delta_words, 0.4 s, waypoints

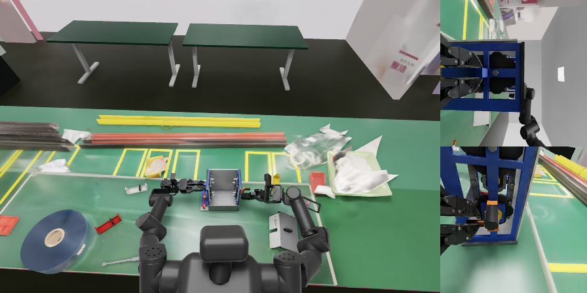R 158 1210 595, -70 67 26, 70 72 1, 14. L -86 1132 633, 100 -5 0, 0 0 -100, 18. Camera 1324, 1 77 64, 100 -1 0

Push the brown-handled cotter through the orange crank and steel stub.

R right 1 up 3 away 12 tipaway 0 close 14 L down 10 near 4 tipnear 1 tipleft 1 close 15
